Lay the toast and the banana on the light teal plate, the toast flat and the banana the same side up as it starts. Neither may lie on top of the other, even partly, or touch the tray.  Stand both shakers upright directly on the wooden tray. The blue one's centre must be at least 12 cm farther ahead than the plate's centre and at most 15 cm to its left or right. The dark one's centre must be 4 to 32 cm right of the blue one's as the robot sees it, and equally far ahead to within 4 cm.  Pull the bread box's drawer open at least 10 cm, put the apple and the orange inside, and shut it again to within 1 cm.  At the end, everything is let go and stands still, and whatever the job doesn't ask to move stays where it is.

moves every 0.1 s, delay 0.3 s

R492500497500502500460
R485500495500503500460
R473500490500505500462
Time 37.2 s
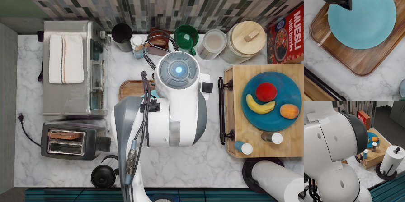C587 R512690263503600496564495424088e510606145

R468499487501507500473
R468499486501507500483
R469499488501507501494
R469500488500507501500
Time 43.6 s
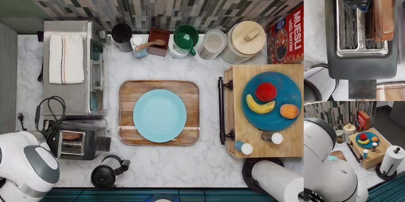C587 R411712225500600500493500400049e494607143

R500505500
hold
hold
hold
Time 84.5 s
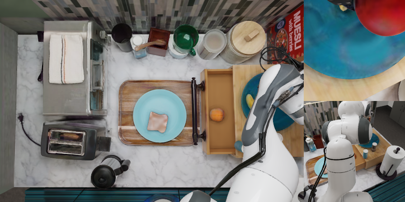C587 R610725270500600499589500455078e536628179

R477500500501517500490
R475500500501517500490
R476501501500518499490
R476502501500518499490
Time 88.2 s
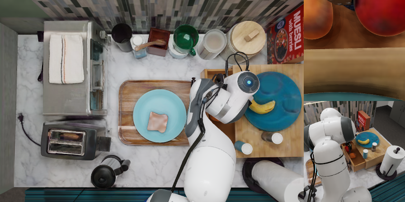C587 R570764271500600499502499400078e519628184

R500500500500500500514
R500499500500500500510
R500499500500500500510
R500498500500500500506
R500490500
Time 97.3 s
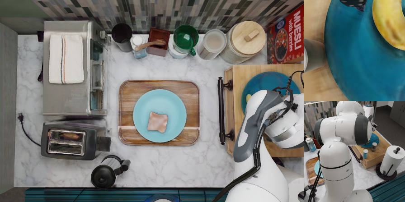C587 R608737252500600500476500403056e529620172

hold
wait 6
R500500501500500500460
R500500501500500500460
R500500500500500500460
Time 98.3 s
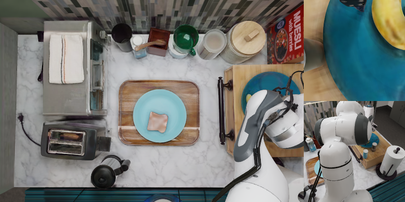C587 R608737252500600500476500403056e530620172

R500500500500500500460
R500500499499500500465
R500500500499500500465
R500500500500500500465
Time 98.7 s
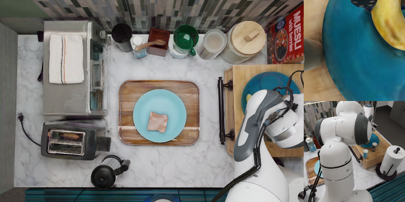C587 R608737253500600500476500403035e530620172

hold
hold
hold
hold
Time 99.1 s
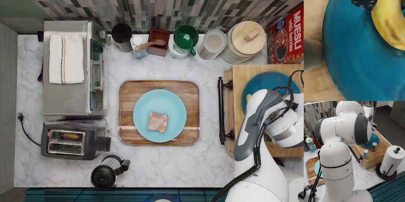C587 R608737253500600500477500403035e530620172

R500495499
R500490499
R500476500
R500466499
R499458500
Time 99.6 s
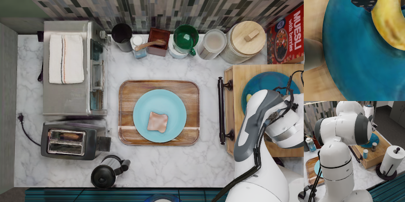C587 R608736253500600500476500403035e530620172

R500457499
R500475499
R500493499
R501505500
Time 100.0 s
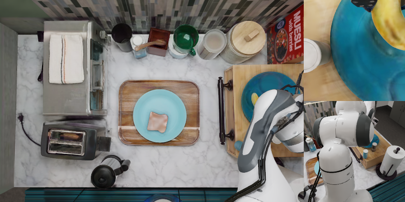C587 R608722253500600501477501403035e529617167

R502502501
R501498501
R501498500
hold
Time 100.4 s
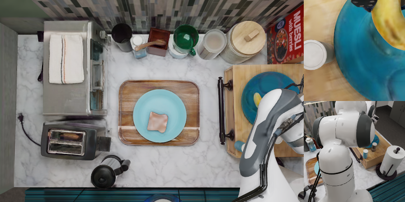C587 R608719252500600500477500403035e528616166

hold
hold
hold
hold
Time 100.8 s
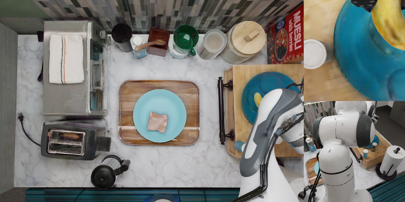C587 R608718252500600500476500403035e528616166

hold
R492502501
R484504501
R472507501
R467509501500499500490
R466510501
R468509501
R468509501
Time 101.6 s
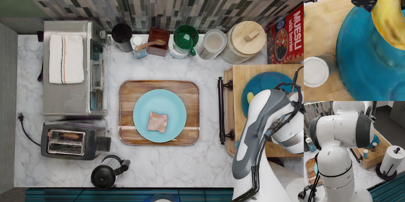C587 R600720253500600500477500403035e526614164

R466509500501499499490
R478506501
R478507500
R474508500
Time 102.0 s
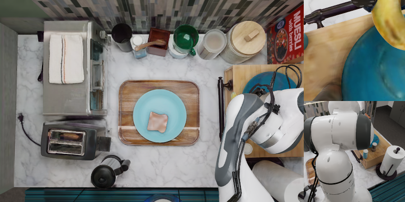C587 R586724253499600499478499402035e522612160

R464510502500499500490
R477506502
R480505500
R474507500501499500490
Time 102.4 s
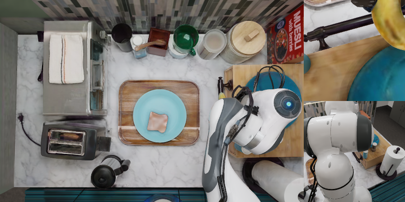C587 R574727254500600499479499402035e520610156

R463510501
R477507501
R481506500
R474507501500499500490
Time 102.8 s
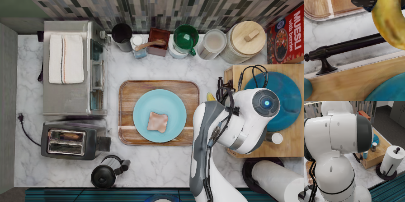C587 R563730254500600499480499402035e518609154

R462510502
R477507502
R482505500
R475506500501499500490
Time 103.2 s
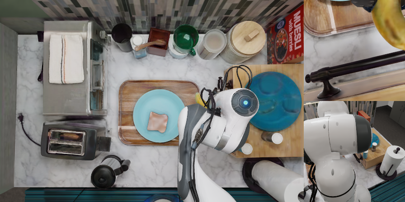C587 R551733254500600499481499402035e516608153

R462509502
R476507502
R482506500
R476508501
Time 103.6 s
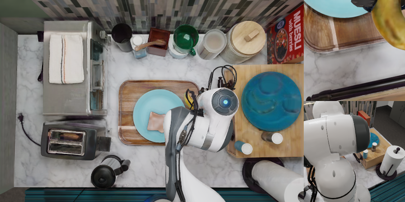C587 R540736255500600499482499402035e514608152

R462512502500499500490
R476508502
R483510502
R478513502501499500490
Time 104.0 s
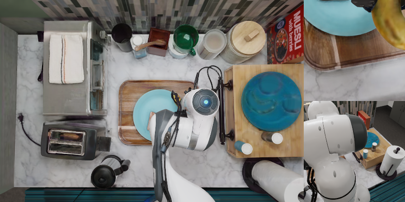C587 R529739255500600499483499402035e512608152

R465519502
R477513502
R486515502
R484521502
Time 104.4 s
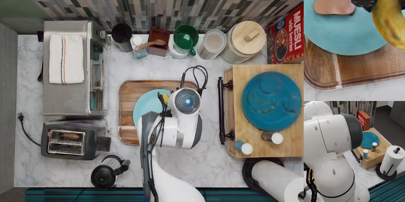C587 R518744255500600499484499401035e510609154

R476529502
R483521502
R494514501
R499514500
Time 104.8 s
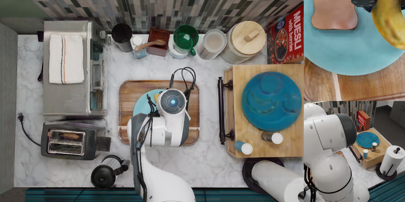C587 R510752256500600499484499401035e508610158

R499519501
R498517502
R498511502
R499508501
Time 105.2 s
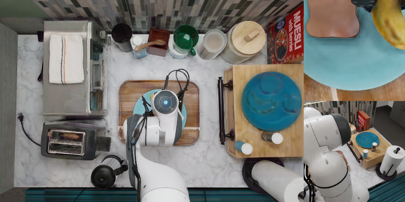C587 R507759256501600499484500401035e506612163

R499508501
R499508501
R498508501
R499508501
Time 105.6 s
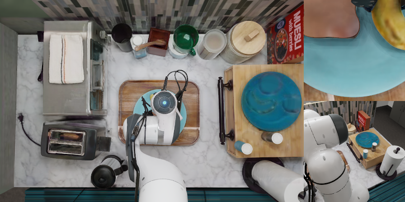C587 R507763256501600500484500401035e505614167

R500505502
R500502502
hold
hold
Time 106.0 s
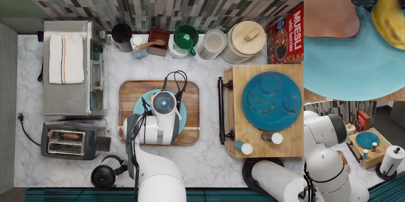C587 R506766256501600500484500401035e504615168

hold
hold
hold
hold
hold
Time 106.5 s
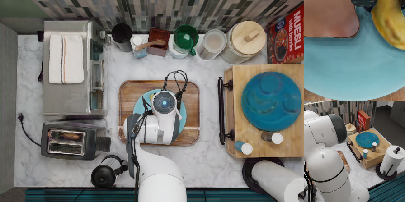C587 R507766256500600500484500401035e504615169

R500500500500499500514
R500500500500499500514
R500499500500500500514
R500498500500500500509
R500490500
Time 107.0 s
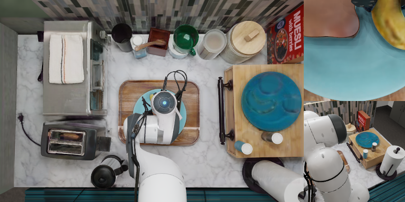C587 R506766256500600500485500401038e504615169

R500483498
R510466495
R521455492
R534454487
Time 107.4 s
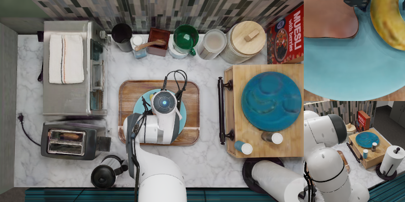C587 R506765257500600500485500401049e505615167

R540461485
R538476486
R532483488
R528486489
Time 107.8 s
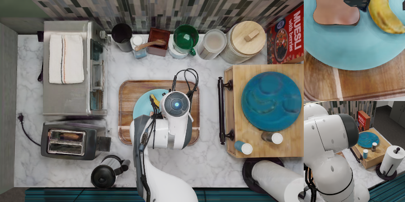C587 R516747254500600500484500401049e509609155

R520490492
R521490492
R525490491
R534487488
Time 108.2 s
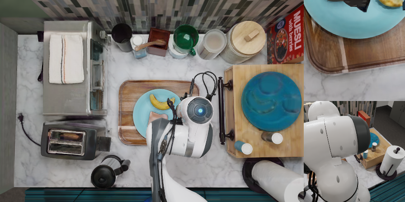C587 R530740250500600500484500401049e513607148

R523489491
R519491492
R524491492
R535487488
